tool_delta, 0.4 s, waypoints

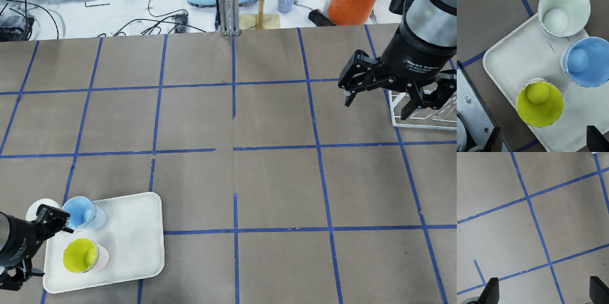R 229 436 276, -3 100 -1, 95 2 -30, 85. L -373 596 65, 0 100 0, 43 0 90, 85. Camera 792, -4 91 42, 100 5 0

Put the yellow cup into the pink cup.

done
